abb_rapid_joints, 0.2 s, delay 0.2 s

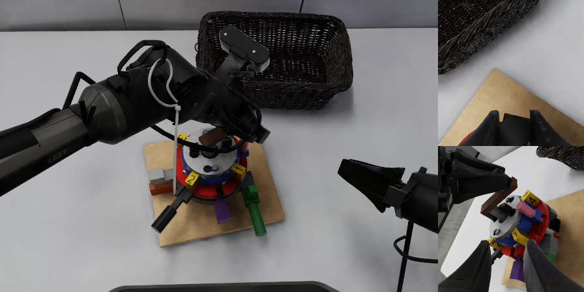R joints -14 63 -18 91 64 -77, 235 -173 207, 58 77 -26, 40 -55 -74, 24. L joints -44 103 -84 4 40 0, 344 -33 182, 41 -39 -82, -69 -72 0, 18. Camera -9 9 698, 50 -1 -87, -1 -100 1
T_ROB_R: MoveAbsJ [-14.3,62.6,-17.9,91.4,63.9,-76.7], vmax, fine, tool0;
T_ROB_R: g_MoveTo 23.5;
T_ROB_L: MoveAbsJ [-44.4,103.2,-83.5,4.3,40.4,0.1], vmax, fine, tool0;
T_ROB_L: g_MoveTo 17.9;

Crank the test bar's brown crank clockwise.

T_ROB_R: g_MoveTo 23.6;
T_ROB_L: MoveAbsJ [-52.8,97.8,-74.6,12.5,38.1,-13.9], vmax, fine, tool0;
T_ROB_L: g_MoveTo 0.0;
